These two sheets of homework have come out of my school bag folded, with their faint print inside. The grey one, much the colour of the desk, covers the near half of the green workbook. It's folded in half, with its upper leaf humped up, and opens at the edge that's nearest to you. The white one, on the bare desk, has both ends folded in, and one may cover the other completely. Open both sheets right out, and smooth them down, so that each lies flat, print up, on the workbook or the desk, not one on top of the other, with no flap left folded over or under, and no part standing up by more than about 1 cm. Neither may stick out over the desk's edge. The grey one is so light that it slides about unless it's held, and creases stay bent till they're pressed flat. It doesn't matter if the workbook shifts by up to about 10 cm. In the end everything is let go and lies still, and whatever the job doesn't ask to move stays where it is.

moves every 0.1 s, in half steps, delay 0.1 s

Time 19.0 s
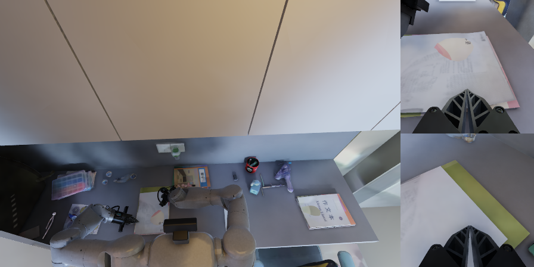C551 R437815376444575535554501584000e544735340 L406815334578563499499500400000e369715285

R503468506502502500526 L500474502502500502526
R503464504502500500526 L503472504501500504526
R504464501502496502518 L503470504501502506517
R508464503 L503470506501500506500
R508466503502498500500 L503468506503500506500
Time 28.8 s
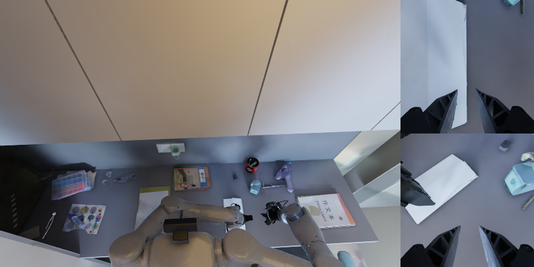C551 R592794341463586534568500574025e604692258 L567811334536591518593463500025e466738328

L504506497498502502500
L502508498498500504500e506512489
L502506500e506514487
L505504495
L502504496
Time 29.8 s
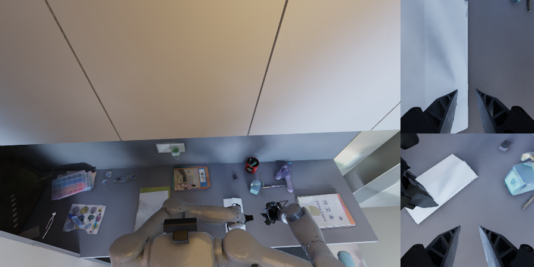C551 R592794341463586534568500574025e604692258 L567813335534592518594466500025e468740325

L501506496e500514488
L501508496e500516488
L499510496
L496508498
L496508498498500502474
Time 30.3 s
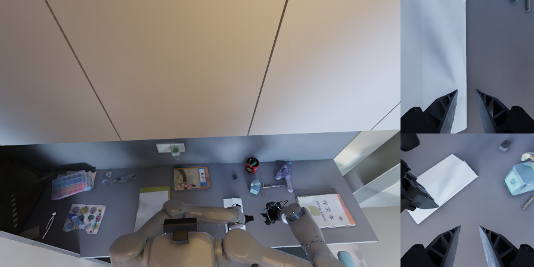C551 R592794341463586534568500574025e604692258 L568813334535592518594465500025e468742324

L496508498498500502474
L498504498500500500489
L498502498500500500491
L498502498500500500491
L498502498500500500491
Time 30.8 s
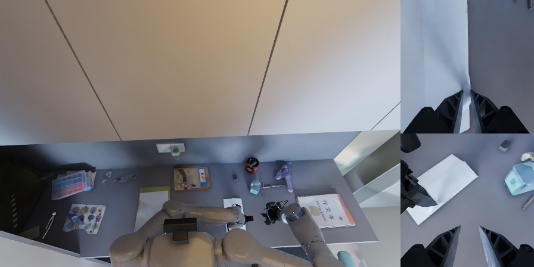C551 R592794341463586534568500574025e604692258 L568814334534592518594465500009e467742324

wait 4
L498490500
L496478499
L498468504
L501464506
L501464506
L501472506
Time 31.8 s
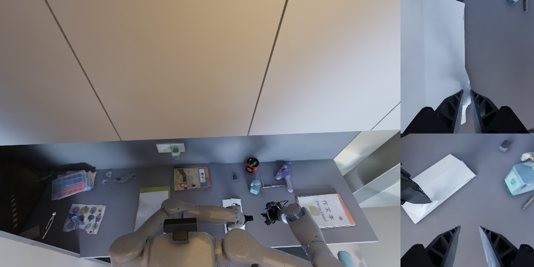C551 R592794341463586534568500574025e604692258 L566809333533593517594466500009e466741325

L499472506
L493470505
L493466505
R498500500498502500500 L491466505
L491466505
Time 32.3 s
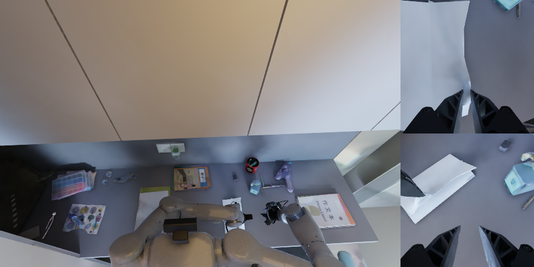C551 R592794341463586534568500573025e604692258 L564803333533593517594466500009e464739328

R496500501 L489468507
R494502501500504502500 L487470506
R492502499500506502500 L487470506
R492504497498506502500 L487470504
R492502497498506502500 L487470504e487474523
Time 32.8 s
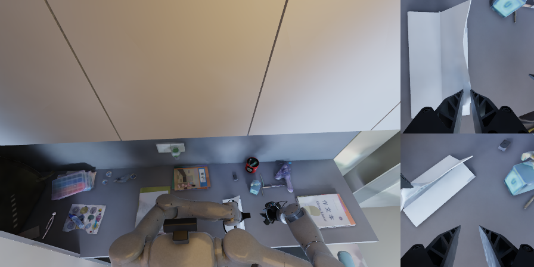C551 R591794341463586535570501572025e604692258 L560797333533593517594466500009e460738331

R488502498498506504500 L483472506e483470526
R486504498498508504500 L481474510
R486506498499510504500 L479478507
R484504496499510504500 L479476505
R486504496498508504500 L481476506e481470522
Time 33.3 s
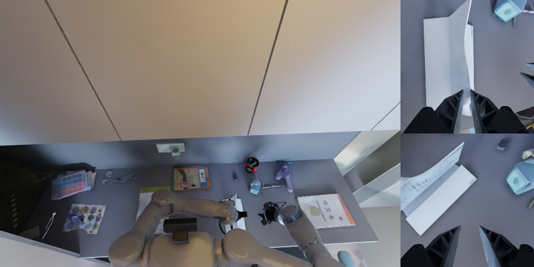C551 R588795341463585537575504566025e604692257 L554792333533593517594466500009e455734335

R482504498498510504500 L481478506e481464524
R482506498498512504500 L477480509
R478506495497510506500 L475484507
R480506495497512506500 L475484505
R480506495497512506500 L477482505e478470517
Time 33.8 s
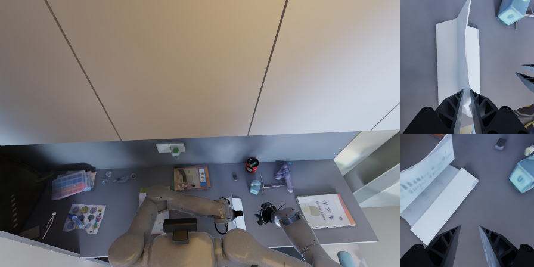C551 R584796341463584539580507559025e603692256 L548789333534593517594466500009e449729339

R480506495497512506500 L477486505e478464517
R478506497497512506500 L475488509
R476506495497512506500 L473492507
R476506495495514505500 L473492505
R478506495495514505500 L473492503e476474511
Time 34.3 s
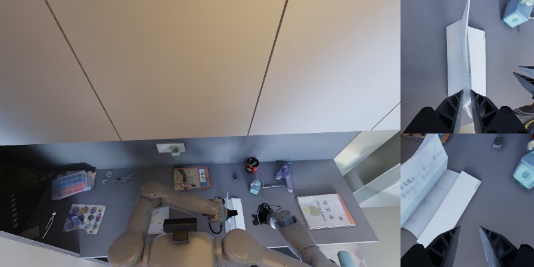C551 R579798340464583542586513549025e603693255 L541787334534593517594466500009e442725341

R478506497497512506500 L475494503502500502491e482470512
R478506495497512506500 L473496507
R476506495497512506500 L473498507501500504491
R476506495497512506500 L473500505501500506491
R476506495497512506500 L477498505e489474509
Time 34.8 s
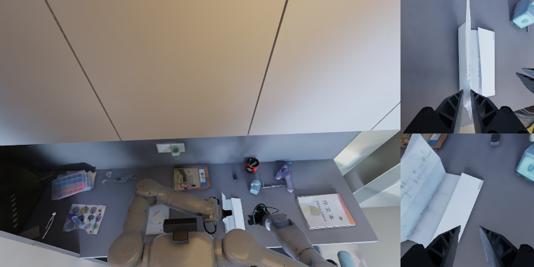C551 R574799340465582545591518538025e603694254 L533788334531594517595469500009e437721343

R476506495497512506500 L477502503501500504491e491470509
R476506495497512506500 L475504507503500508491
R476506497497512506500 L475506505501502508491
R476506497497512506500 L477506505501500506491
R478506497497510506500 L477506503501500506491
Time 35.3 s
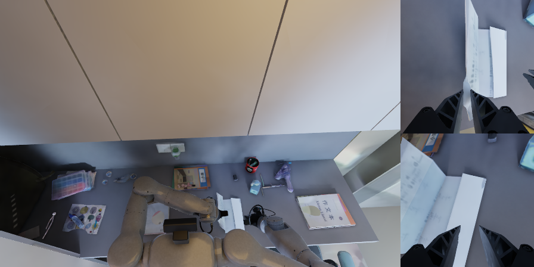C551 R569801339467581548594523526025e602695253 L526790334525596516597475500009e435717344

R478504497497510506500 L479510503501500506491e503478506
R476504497497510506500 L481512504503500508491e505476507
R474506497497510506500 L481512506503502508491
R476506497497510506500 L483514504501502508491
R476504497499510506500 L481514506501500506491
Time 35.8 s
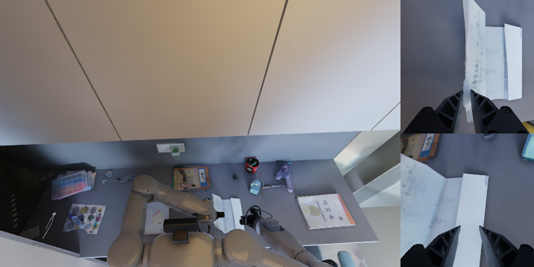C551 R564802339469581550595527515025e603696253 L520794334517597516598483500009e435715344

R480504497499508506500 L485514504503500506491
R482504498497506506500 L488516502503500506491e510490503
R484504498498504504500 L490516503501500506491
R484502498498504502500 L491514505501502506491
R486502498498504502500 L494512503501502504491
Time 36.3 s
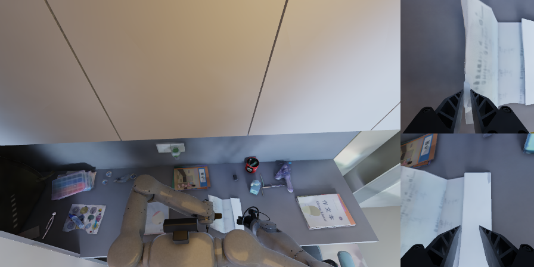C551 R561803338470580552595531508025e603697254 L515799334511598517599489500009e436714345

R486502498499504504500 L494510501501500504491
R488502498 L496508501
R490502499 L500508502502500502491
R492502499498502502500 L500508502501500504491
R492502499 L502508502
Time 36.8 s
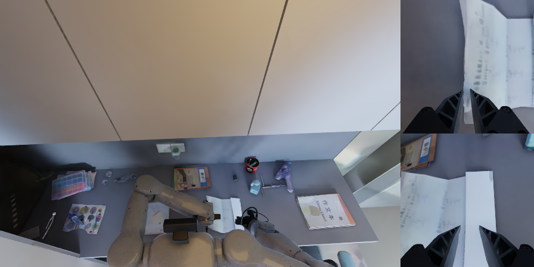C551 R559804338470580552595532504025e603697254 L513802334506598517600494500009e437715344

R492500499 L502508502
R492500499 L502506502500502502491e510492501
R494502499 L502504502e512490502
R494502499500500502500 L503502504
R494500497 L503504504502500502491
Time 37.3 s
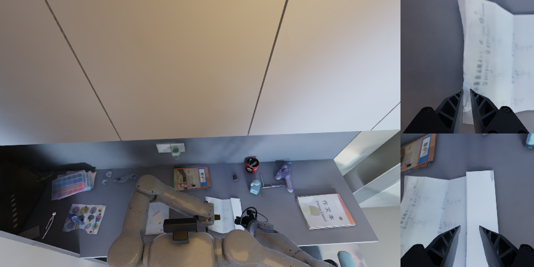C551 R558804338470580553594533503025e603697255 L512805334504599516600496500009e438715344

R494500497 L504502502
R494502497498502502500 L504502501
L502502500
L504502502
L504502502502500500491
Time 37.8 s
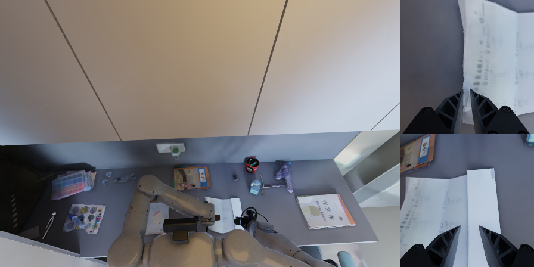C551 R558804338470580552594534502025e603698255 L512806334502599517600498500009e439715344

R496500501 L504502502
L504502501502502502491
L504502502
R498500500 L504502502
R498500500500502500500 L502502500
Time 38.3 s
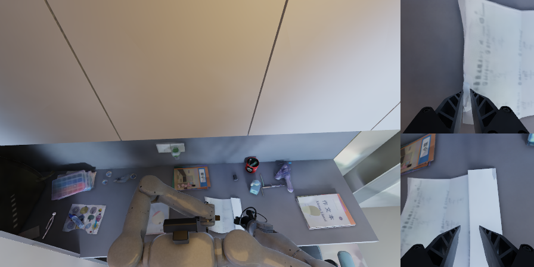C551 R557804338470580552594534502025e603698255 L511808334500598517600500500009e440715344

L504502501500500500491
L504500502
L504498502
L504498501
L504498501
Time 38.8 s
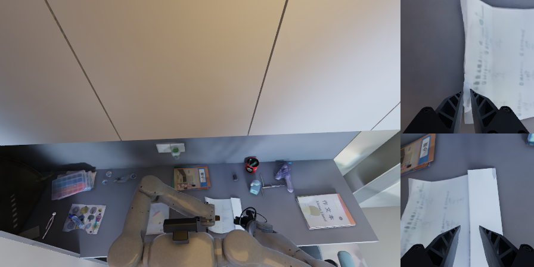C551 R557804338471580552594534501025e603698255 L511809334500599517600500500009e441716344

L506498501
L504498501
hold
hold
hold
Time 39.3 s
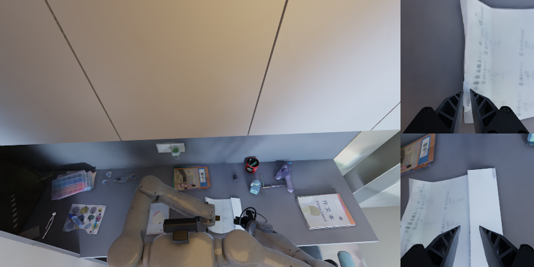C551 R557804338471580552594534501025e603698255 L511808334500599517600500500009e441716344

hold
hold
hold
R498508504
R495514509502502500500
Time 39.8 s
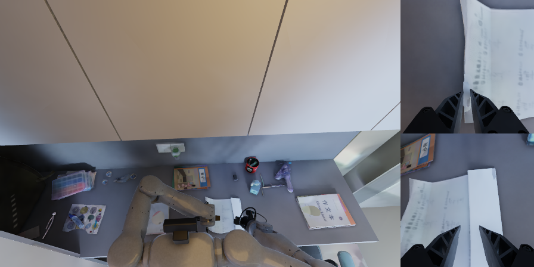C551 R557804338471580553594534501025e604698256 L511808334500598517600500500009e441716344

R494516511
R495514509
R497512508502498500500
R499510508
R499510506
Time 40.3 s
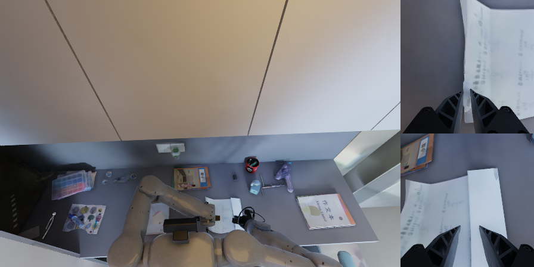C551 R556807340471579554594534501025e605700261 L511808334500598517600500500009e441716344

R497510508
R497510506502500500500
R499508506
R499508504
R499508504
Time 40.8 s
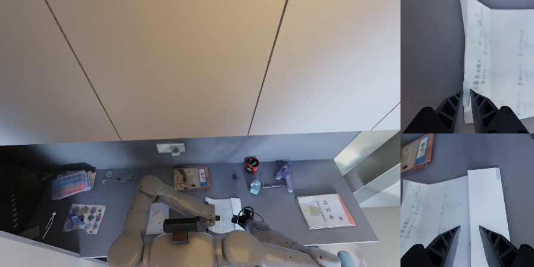C551 R555809342470578555594535501025e606701265 L511808334500598517600500500009e441716344

R499508504
R499506504
R499508504
R502510500
R502508500
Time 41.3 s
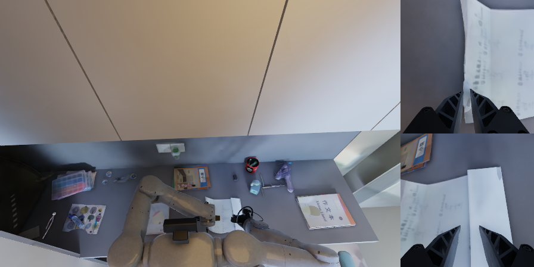C551 R554811343470578555594535501025e607701268 L511808334500598517600500500009e441716344

R502508500
R500508500
R500508498
R500504500502500500475
R502502500500500498475
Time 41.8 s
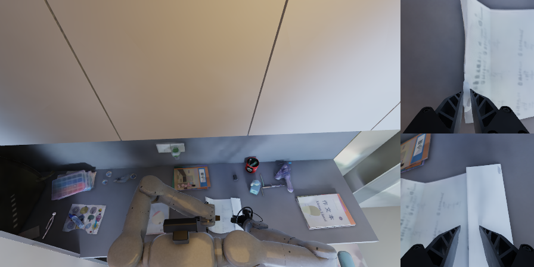C551 R554813343471578555594534501019e607702271 L511808334500598517600500500009e441716344

R500502498500500500488
R500500500500500500492
R500502500500500500492
R502500500500500500492
hold
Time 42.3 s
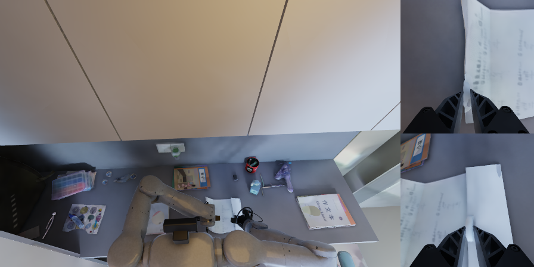C551 R554813343471578555594534501009e607702272 L511808334500598517600500500009e441716344

hold
hold
hold
R504490499
R508478499
R512472500
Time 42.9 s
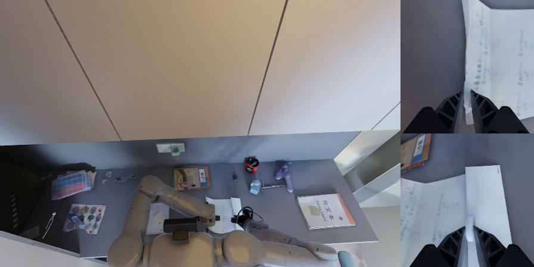C551 R555812343471578555594534502009e607701269 L511808334500598517600500500009e441716344

R508480499
R510482499500502498492
R512478500501500496492
R518476500501500494492
R514482500
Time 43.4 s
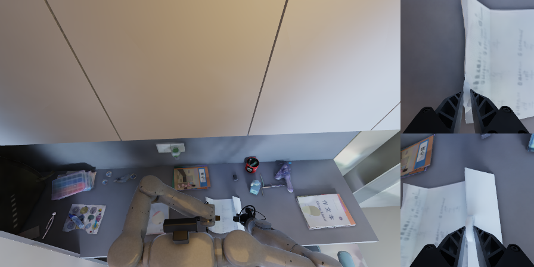C551 R558806343472578555595532502009e605700261 L511808334500598517600500500009e441716344

R516484498499502492492
R522484499500502486492
R522482499500500486492
R516486498501500490492
R520492499502500488492
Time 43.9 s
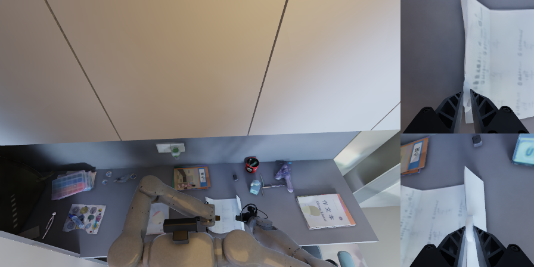C551 R563802343480581555597523502009e603698255 L511808334500598517600500500009e441716344

R526494499500500486492
R528494500500500486492
R522496499499502490492
R520502499499502490492
R524506499499500490492
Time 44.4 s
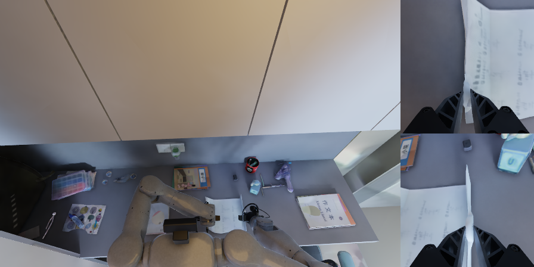C551 R570801343490582556599512501009e603697253 L511808334500598517600500500009e441716344

R524510499499500490492
R526510499500500488492
R522514499499498490492
R520520499501500492492
R518522498501500492492
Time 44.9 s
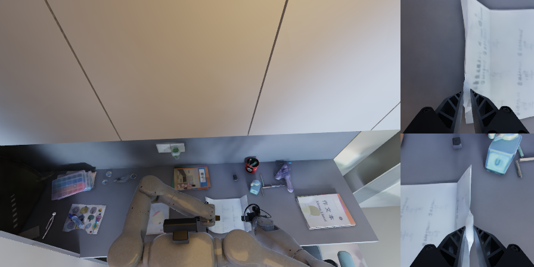C551 R576803343497583556600503501009e603697254 L511808334500598517600500500009e441716344

R514520500499498494492
R512516500499500494492
R506510499499500496540 L500500500500500500540
R500504500500498500540 L500500500500500500540
R500500502500500500531 L500500500500500500530
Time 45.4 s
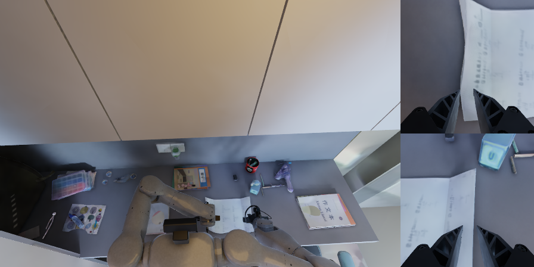C551 R580807343501583556600497501028e604698258 L511808334500598517600500500029e441716344

R500500500500500500512 L500500500500500500511
hold
hold
hold
hold
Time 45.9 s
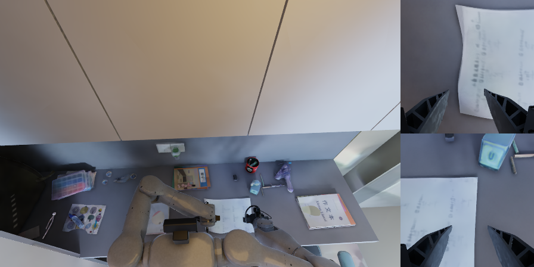C551 R580807343501583556600497501049e604698258 L511808334500598517600500500049e441716344

R498508502 L500506500
R498514500 L500514500
R500516500 L498518500
R502516500 L498516498
R502514502 L498514498
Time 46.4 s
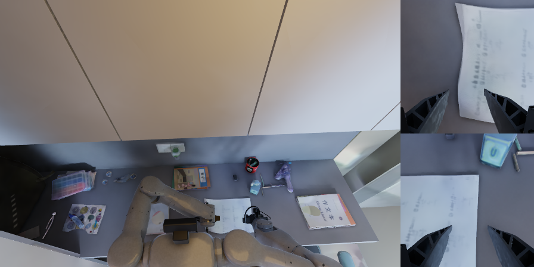C551 R579809343501583556600498502049e605698260 L511810334500598518600500500049e441717344

R500512500 L498514498
R500510502 L498512498
R502510500 L498510498
R502510500 L500510498
R502510500 L500510498
